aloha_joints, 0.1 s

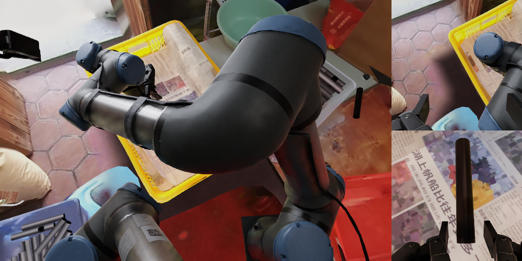R joints -35 -127 -86 -83 73 149, 494 96 17, 0 -50 -87, -100 1 0, 43. L joints -45 -53 -110 -85 71 41, 367 309 425, 48 2 -87, 0 -100 -2, 88. Camera 69 4 760, 38 -5 -92, -6 -100 3
[-0.786, -0.918, -1.917, -1.489, 1.241, 0.712, 1.00, -0.611, -2.216, -1.502, -1.442, 1.280, 2.596, 0.49]

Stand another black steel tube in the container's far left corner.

[-0.786, -0.918, -1.917, -1.489, 1.241, 0.712, 1.00, -0.613, -2.217, -1.502, -1.440, 1.284, 2.592, 0.03]
